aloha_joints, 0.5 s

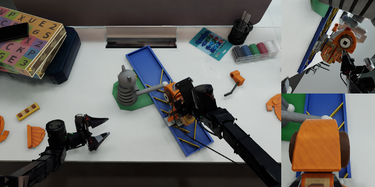R joints 22 88 62 -18 -4 -5, 399 -134 136, 63 33 -71, 47 -88 0, 31. L joints -2 85 24 33 56 -90, 308 150 94, 46 -84 -27, 50 -1 87, 66. Camera 5 1 938, 47 2 -88, 0 -100 -2
[-0.027, 1.479, 0.414, 0.569, 0.985, -1.567, 0.75, 0.381, 1.531, 1.090, -0.308, -0.067, -0.084, 0.35]

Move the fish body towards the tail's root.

[-0.027, 1.479, 0.414, 0.569, 0.985, -1.567, 0.74, 0.381, 1.537, 1.076, -0.301, -0.065, -0.082, 0.00]
